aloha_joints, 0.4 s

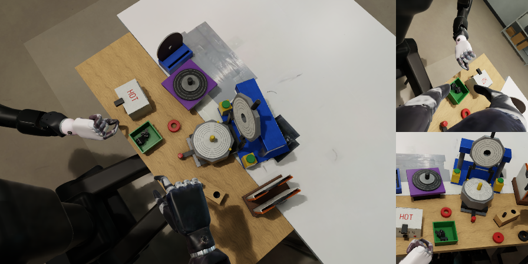R joints -44 -44 10 -14 19 -8 52, 337 -91 305, -40 78 -48, 53 62 58, 28, tips -19 83 181, -20 130 191, -27 87 128, -44 92 126, -64 97 121. L joints 10 45 -35 -21 131 26 18, 310 193 68, 97 5 -22, 13 -92 38, 0, tips -2 112 160, -3 141 166, 13 111 115, 30 104 112, 46 110 111. Camera 399 -187 917, 13 24 -96, 85 -52 -1
[0.178, 0.778, -0.609, -0.369, 2.279, 0.456, 0.319, 0.00, -0.002, 0.112, 0.160, -0.003, 0.141, 0.166, 0.013, 0.111, 0.115, 0.030, 0.104, 0.112, 0.046, 0.110, 0.111, -0.771, -0.763, 0.170, -0.244, 0.340, -0.142, 0.904, 0.27, -0.019, 0.083, 0.181, -0.020, 0.130, 0.191, -0.027, 0.087, 0.128, -0.044, 0.092, 0.126, -0.064, 0.097, 0.121]

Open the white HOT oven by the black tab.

[0.198, 0.750, -0.500, -0.195, 2.303, 0.559, 0.514, 0.00, -0.002, 0.112, 0.160, -0.003, 0.141, 0.166, 0.013, 0.111, 0.115, 0.030, 0.104, 0.112, 0.046, 0.110, 0.111, -0.771, -0.763, 0.170, -0.244, 0.340, -0.142, 0.904, 0.33, -0.019, 0.084, 0.181, -0.020, 0.129, 0.191, -0.027, 0.087, 0.128, -0.044, 0.092, 0.126, -0.064, 0.097, 0.121]
